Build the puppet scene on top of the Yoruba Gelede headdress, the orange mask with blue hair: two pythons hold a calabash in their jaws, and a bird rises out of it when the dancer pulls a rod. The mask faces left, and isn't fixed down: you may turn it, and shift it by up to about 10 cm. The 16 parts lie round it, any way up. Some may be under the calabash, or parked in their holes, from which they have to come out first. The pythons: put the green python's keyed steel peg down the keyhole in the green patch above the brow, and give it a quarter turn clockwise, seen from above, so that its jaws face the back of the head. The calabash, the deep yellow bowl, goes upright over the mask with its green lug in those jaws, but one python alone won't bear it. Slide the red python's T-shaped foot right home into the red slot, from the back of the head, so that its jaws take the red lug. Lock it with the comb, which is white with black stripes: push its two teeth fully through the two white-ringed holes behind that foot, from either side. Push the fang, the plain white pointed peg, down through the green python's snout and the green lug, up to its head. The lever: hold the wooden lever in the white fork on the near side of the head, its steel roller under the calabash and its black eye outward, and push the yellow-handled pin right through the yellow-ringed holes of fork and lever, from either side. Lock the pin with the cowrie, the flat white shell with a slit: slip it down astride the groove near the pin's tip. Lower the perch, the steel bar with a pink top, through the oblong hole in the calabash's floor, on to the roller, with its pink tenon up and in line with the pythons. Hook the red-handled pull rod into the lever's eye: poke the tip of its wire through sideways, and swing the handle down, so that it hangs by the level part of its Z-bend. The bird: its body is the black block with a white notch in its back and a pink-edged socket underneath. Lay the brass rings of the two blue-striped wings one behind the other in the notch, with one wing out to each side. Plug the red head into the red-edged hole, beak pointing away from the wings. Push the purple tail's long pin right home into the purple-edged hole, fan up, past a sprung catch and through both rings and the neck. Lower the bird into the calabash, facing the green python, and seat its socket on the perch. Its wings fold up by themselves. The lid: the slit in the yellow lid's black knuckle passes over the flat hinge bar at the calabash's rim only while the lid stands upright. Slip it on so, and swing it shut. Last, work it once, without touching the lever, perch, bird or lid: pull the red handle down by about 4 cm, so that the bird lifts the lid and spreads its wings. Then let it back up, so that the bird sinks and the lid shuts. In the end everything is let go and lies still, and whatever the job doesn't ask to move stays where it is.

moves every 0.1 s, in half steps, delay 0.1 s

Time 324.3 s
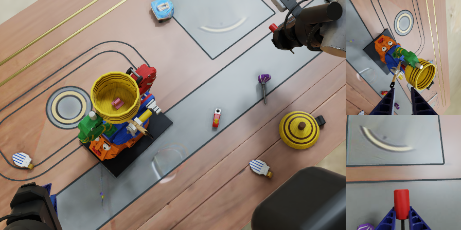C569 R568770407469584546578495562016e641695343 L447713298491578562475438574022e450699204

R475444456508476497490 L496520499493486479500
R470452453506476498490 L496518501493486481500e501492504
R463456450506476498490 L494522500493486481500e503492501
R460458449508476499490 L491522499493484481500
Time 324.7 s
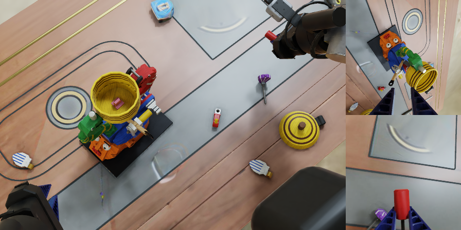C569 R562762397464583542566491574016e643693340 L446717298496582558460446574022e449699206

R476472470506486500490 L496512501496490489500
R478472470504486499490 L498514501496492489500
R468466458506482498490 L494520500494488483500
R456460448508476499490 L494530500493486479500
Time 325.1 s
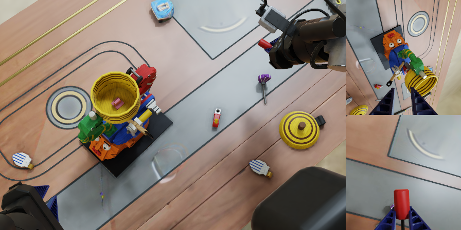C569 R557756389460582540557487582016e643692340 L445720298499584554449453572022e449700206

R473474467504484499490 L496518501496492489500e502494499
R471478468504486501490 L496518499496490489500e503492497
R460476459506484500490 L493522498494486483500
R449472448508478499490 L494528500493486479500
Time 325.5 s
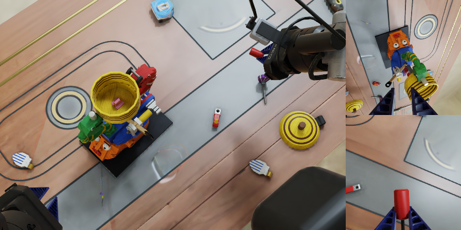C569 R550752381456582538546484587016e641691341 L444725298504586551438462569022e449700207

R469480469506486500490 L496520499493492488500
R469480469506486500490 L496520499494490489500
R460478459508484499490 L494524500495486485500
R447472449509478501490e464520530 L494532500493486481500
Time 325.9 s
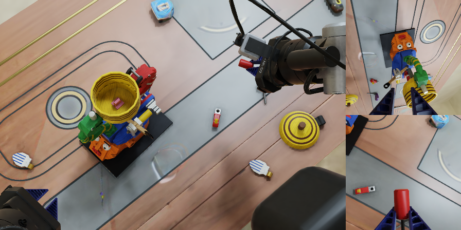C569 R543748373453581536536480591016e638692344 L443729298509587548429472565022e448701209

R469480469504486501490e478518521 L496522501495492487500
R469484469504488501490 L496520501495492487500
R459482457506484500490 L496526499494488483500e500500500
R449476446509478501490 L493534498493484479500e500500500
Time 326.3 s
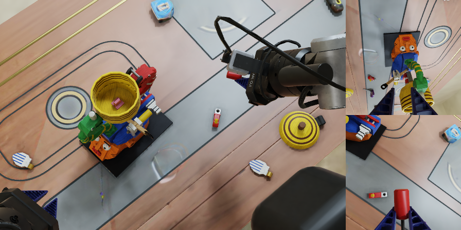C569 R535745364449580533525477594016e631695349 L442734298515588546422482560022e448703210

R470482470507486502490 L493518498496490489500
R468484471507488502490 L496516499496490489500
R454484461509484501490 L496524501494488483500
R443486448509478501490 L494532500493486479500
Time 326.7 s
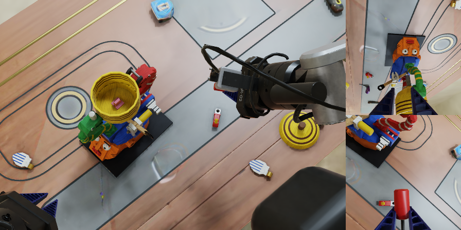C569 R527742357445578531515473595016e624696352 L441738298521587544416493554022e447704210

R468490469506486500490 L496520499496490489500
R468490471507488502490 L497520499494490489500
R456490461509484501490 L497524499494488483500
R446490450511478500490e426512514 L496530499493486479500
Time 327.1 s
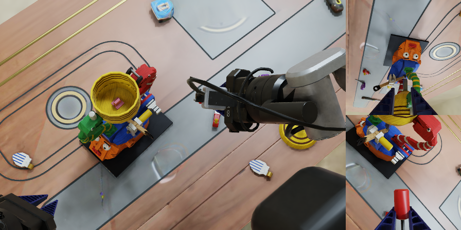C569 R519741349442576528504468595016e614697355 L441743298526587543412503547022e447706211

R466490472506488500490e454510508 L496518499495490487500
R466490472505488502490 L497518499495490487500
R455490463510484503490 L497522499494488483500
R444494450511478500490 L497530499491486480500
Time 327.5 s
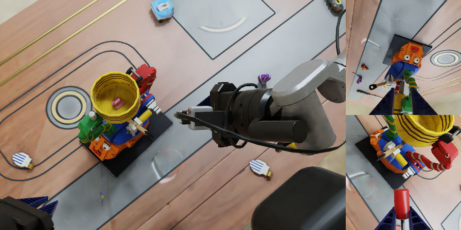C569 R510740341438574525493463593016e603698357 L440747298532585542409515539022e446708213

R466494472506486500490 L498518501494490489500
R464498477509486501490 L497518499495490487500
R450502469514482503490 L497524499493486481500
R448506463511480502490 L497528499493486481500
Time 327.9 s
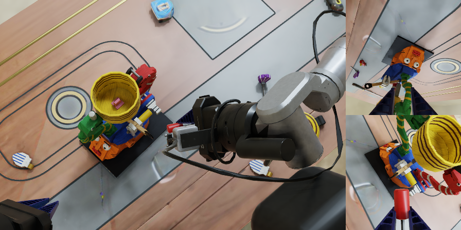C569 R501740334435572523482456588016e593698356 L440751298538583541409527531022e446710214

R449506465511478502490e449518495 L500526500493486481500e499506504
R442508464514478503490e446522492 L498528501492482477500
R452510466511480502490 L496526499491484482500
R453522477513480502490 L497514499497492491500
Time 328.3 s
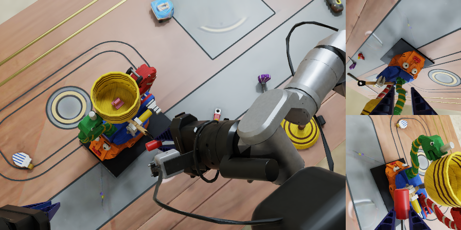C569 R491741326430569518470448580016e582702355 L439756298545579541411541519022e446712216

R446534486517476505490 L499504498
R462534488511482502490
R468542501511484502490
R464546507514482503490
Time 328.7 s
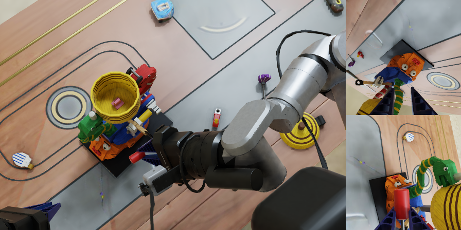C569 R481747322426566514460440569016e578706354 L439758298546578541412543517022e446713216

R471554508513484500490
R482530504507492502490
R485524505505494502490e498526501
R482524504507490502490
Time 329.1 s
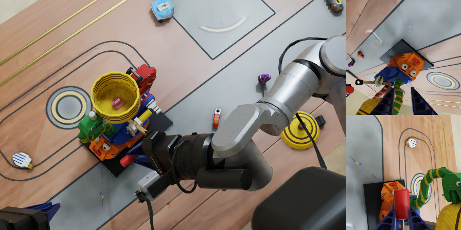C569 R476755323423563511455434560016e577712354 L439758298546578542412543517022e446713216

R485526505506492500490
R487520505504494501490
R489516504504494501490
R489512506504496501490
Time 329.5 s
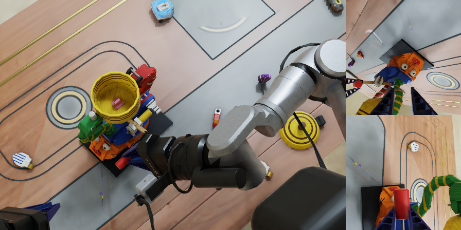C569 R473760323422562509451432554016e577716355 L439758298546578542412543517022e446713216

R491510505504498501490 Le501490502
R491510503503498501490 Le501488502
R491510503503496501490
R493510505503496501490
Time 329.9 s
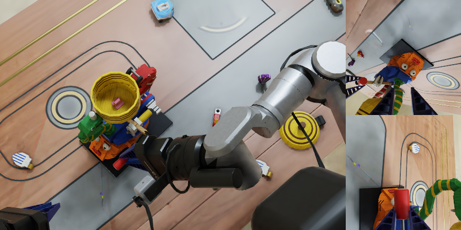C569 R471762323422562508450430552016e577717354 L439758298546578542412544517022e446712216

R496506506
R498502505
R499498504
R499498504
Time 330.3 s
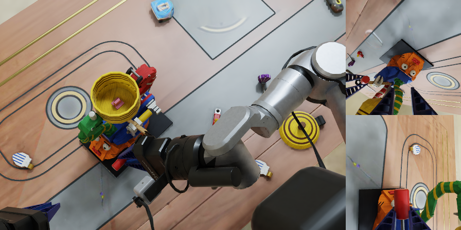C569 R471763323421561508450430550016e577718354 L439758298546578542412544517022e446712216

R499498504
R499498504
R499498504
R499498504
R499498504
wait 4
R504500505505500502490
R509500507508500505490
R515506507506500504490
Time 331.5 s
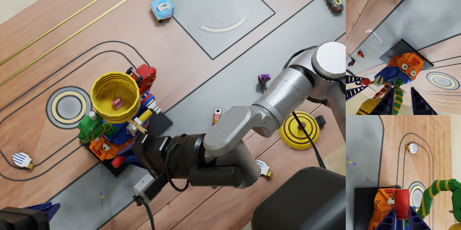C569 R471762325420560510451427549016e577718355 L439758298546578542412543517022e446712216

R513506506
R508504504
R507502502
R510502503
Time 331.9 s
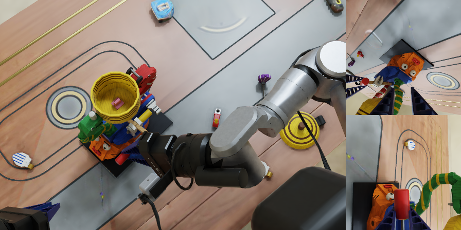C569 R473763326419558511453426547016e580719355 L439758298546578542412543517022e446712216

R510502505
R511504507
R507504508
R505504509
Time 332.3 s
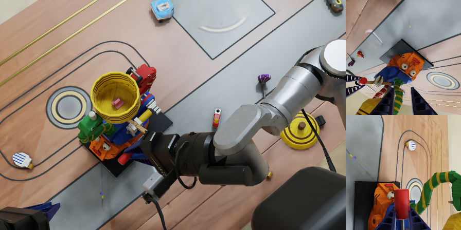C569 R474763327419558510452426547016e582719356 L439758298546578542412543517022e446712216

R502504506
R501504504
R501502504
R501502504
R501502504
R501502504
R501502502
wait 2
R503504503506498500490
R508506504511494502490
R511510500516488498490
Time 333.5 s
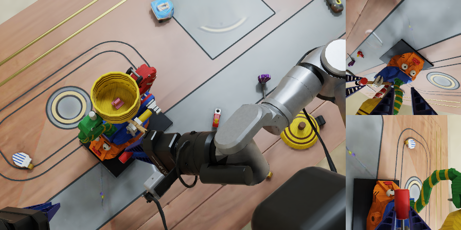C569 R475763327419558511452424545016e582718356 L439758298546578542412543517022e446712216

R511512496519482493490
R509512495520480491490
R509512497520482491490
R509514497520484491490
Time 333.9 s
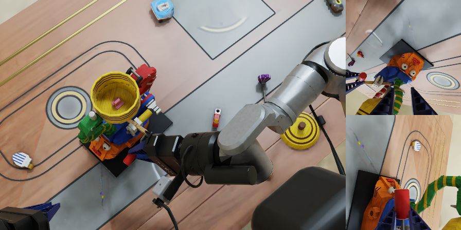C569 R477765327420560509444422528016e584716357 L439758298546578542412543517022e446712216

R509514497520482491490
R512514498522482490490
R511512500522484490490
R512514498522484490490
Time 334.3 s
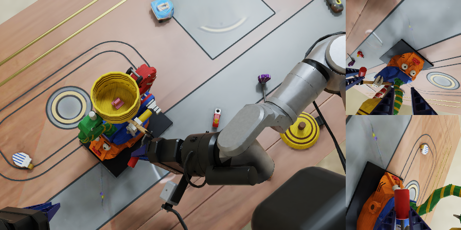C569 R478768326423564508437423508016e584713357 L439758298546578542412543517022e446712216

R512514498522484490490
R513514500522484490490
R511512500522484490490
R511512500521484488490
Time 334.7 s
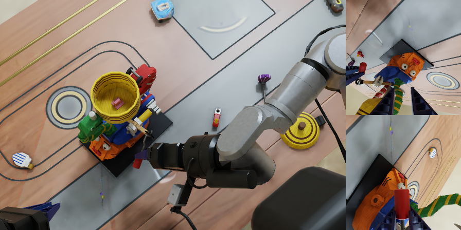C569 R480770326427568510432428489016e583710356 L439758298546578542412543517022e446712216

R511514502521484488490e493494498
R506508500512490493490e496502499
R506508498511492494490
R508510499516490492490
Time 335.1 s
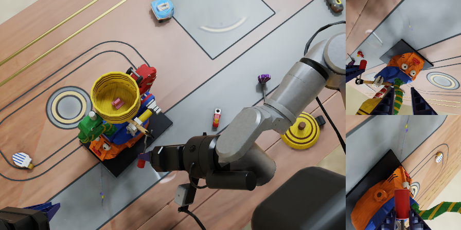C569 R482772327430571512429435474016e582708356 L439758298546578542412543517022e446712216

R506510500514492493490
R508510499514490493490
R509510501518488491490
R506508500514490493490
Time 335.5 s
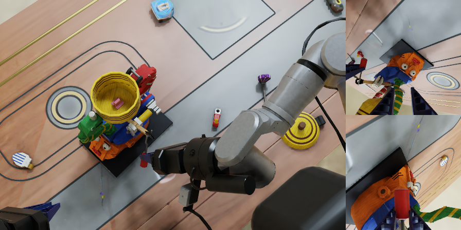C569 R484774328433573516428442462016e580707355 L439758298546578542412543517022e446712216

R504506499507496495490
R501502497
R501502496
R501502496
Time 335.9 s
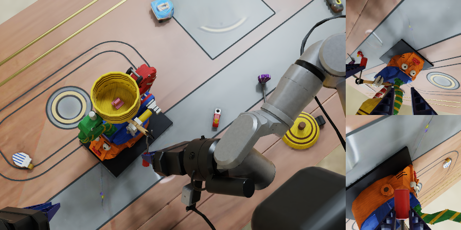C569 R484774328435574518427446457016e579706355 L439758298546578542412543517022e446712216

R501502496
R501500496
R500500494
R499500496
R501502496
R501502496
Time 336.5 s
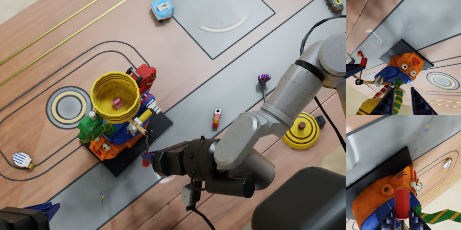C569 R484774328435574518427446457016e579706355 L439758298546578542412543517022e446712216

R501500496
R500500494
R500500494
R501502497506496498490
R504506499511492494490
R509510501520488491490
